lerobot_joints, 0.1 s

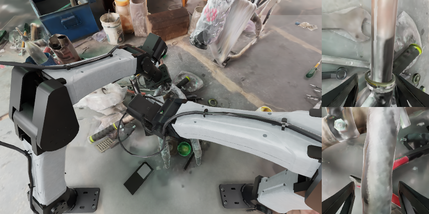R joints 58 108 74 -40 17 43, 254 3 58, 39 6 -92, 21 -98 2, 66. L joints -34 128 107 -39 10 -49, 437 -25 83, 30 -41 -86, 14 -87 47, 52. Camera 56 0 551, 48 -2 -88, -2 -100 1
{"right_j1.pos": 58.3, "right_j2.pos": 107.7, "right_j3.pos": 73.5, "right_j4.pos": -40.2, "right_j5.pos": 17.2, "right_j6.pos": 43.1, "right_grip.pos": 67, "left_j1.pos": -34.2, "left_j2.pos": 128.1, "left_j3.pos": 106.8, "left_j4.pos": -39.4, "left_j5.pos": 9.9, "left_j6.pos": -49.4, "left_grip.pos": 53}

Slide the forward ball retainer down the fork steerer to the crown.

{"right_j1.pos": 59.0, "right_j2.pos": 105.7, "right_j3.pos": 75.0, "right_j4.pos": -43.2, "right_j5.pos": 17.8, "right_j6.pos": 44.6, "right_grip.pos": 68, "left_j1.pos": -33.6, "left_j2.pos": 126.3, "left_j3.pos": 107.5, "left_j4.pos": -40.1, "left_j5.pos": 10.3, "left_j6.pos": -49.5, "left_grip.pos": 54}
